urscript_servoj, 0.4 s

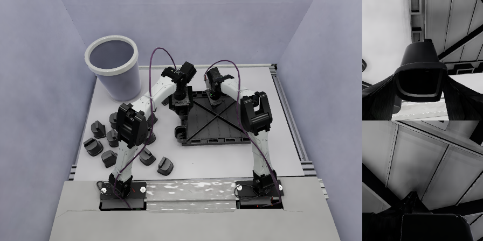R joints 20 132 105 -46 -1 0, 449 -141 19, 25 10 -96, 35 -94 0, 0. L joints -37 124 119 -72 -3 -37, 353 35 150, 22 -10 -97, 2 -99 11, 61. Camera -169 45 960, 49 0 -87, -2 -100 -1
servoj([0.3492, 2.3077, 1.8379, -0.8113, -0.0224, -0.0001]) # right
rq_move(255) # right
servoj([-0.6371, 2.1573, 2.0786, -1.2559, -0.0522, -0.6545]) # left
rq_move(76) # left

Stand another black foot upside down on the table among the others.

servoj([0.3417, 2.2538, 1.8560, -0.8318, -0.0770, 0.0521]) # right
servoj([-0.6405, 1.7912, 1.6536, -0.7868, -0.0276, -0.5314]) # left
rq_move(197) # left
